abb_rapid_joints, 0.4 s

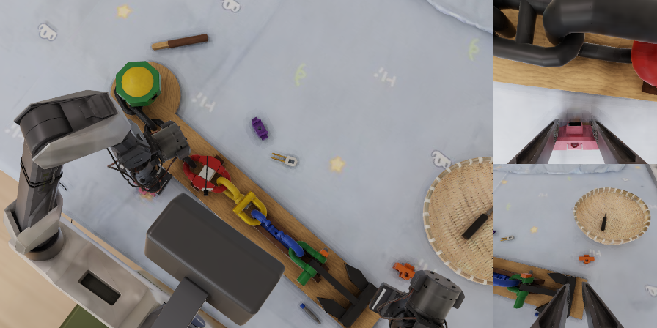R joints 11 74 -53 29 -6 2, 282 -295 191, 34 4 -94, 13 -99 1, 17. L joints -24 103 -33 6 5 -27, 194 241 23, -8 -1 -100, 4 -100 0, 42. Camera 167 -38 1190, 15 11 -98, 58 -82 0
T_ROB_R: MoveAbsJ [11.2,74.3,-53.0,29.1,-6.2,1.6], vmax, fine, tool0;
T_ROB_R: g_MoveTo 17.1;
T_ROB_L: MoveAbsJ [-24.4,103.2,-32.6,5.7,5.3,-26.6], vmax, fine, tool0;
T_ROB_L: g_MoveTo 42.1;

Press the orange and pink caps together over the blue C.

T_ROB_R: g_MoveTo 16.6;
T_ROB_L: MoveAbsJ [-24.2,103.9,-32.4,4.9,5.3,-26.4], vmax, fine, tool0;
T_ROB_L: g_MoveTo 42.9;
